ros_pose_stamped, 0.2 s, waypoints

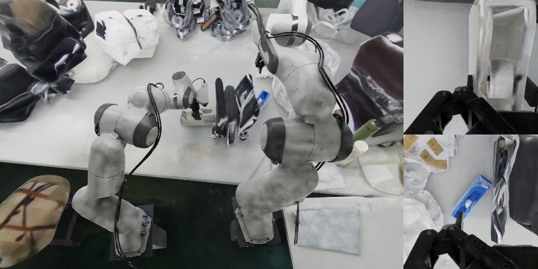R 521 -408 438, -1 0 -100, 7 100 0, 85. L 570 -79 78, -2 -26 -97, -100 7 1, 61. Camera -182 -46 1159, 49 -3 -87, -9 -100 -2
right_pose: {position: {x: 0.5214, y: -0.4081, z: 0.4380}, orientation: {x: -0.037, y: -0.999, z: 0.002, w: 0.003}}
right_gripper: {position: 0.0854}
left_pose: {position: {x: 0.5696, y: -0.0789, z: 0.0783}, orientation: {x: 0.675, y: -0.726, z: 0.088, w: 0.099}}
left_gripper: {position: 0.0613}

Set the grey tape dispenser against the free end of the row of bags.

left_pose: {position: {x: 0.5758, y: -0.0904, z: 0.0593}, orientation: {x: 0.673, y: -0.728, z: 0.087, w: 0.099}}
left_gripper: {position: 0.0214}
